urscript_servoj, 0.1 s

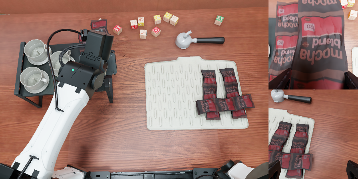R joints -53 80 75 -62 -39 -56, 262 -433 249, 68 12 -72, 17 -99 -1, 77. L joints -21 85 80 -49 -17 -20, 374 155 258, 63 5 -77, 7 -100 -1, 57. Camera 25 36 895, 35 2 -94, -3 -100 -3
servoj([-0.9176, 1.4035, 1.3083, -1.0871, -0.6735, -0.9745]) # right
rq_move(59) # right
servoj([-0.3727, 1.4768, 1.4022, -0.8633, -0.2927, -0.3468]) # left
rq_move(111) # left

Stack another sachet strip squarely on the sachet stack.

rq_move(58) # right
servoj([-0.2996, 1.4411, 1.3470, -0.8425, -0.2431, -0.2855]) # left
rq_move(214) # left
